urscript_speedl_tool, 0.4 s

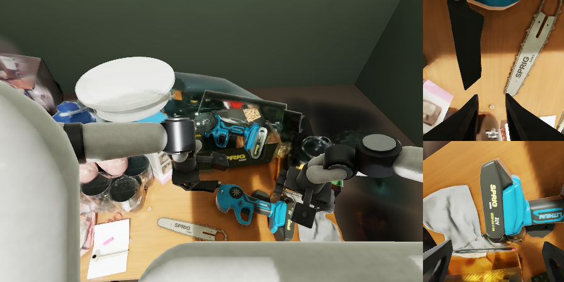R 230 520 275, -2 100 -2, -90 -1 43, 89. L -67 514 330, 0 100 -1, 9 -1 -100, 28. Base. Camera 655, 0 72 70, 100 0 0

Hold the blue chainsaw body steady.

speedl(in_tool([0.057, 0.001, 0.024, 0.04, -0.01, -0.10]), a=5) # right
rq_move(2) # right
speedl(in_tool([0.000, 0.000, 0.000, 0.00, 0.00, 0.00]), a=5) # left
rq_move(175) # left
set_base([0.000, 0.000, 0.000])
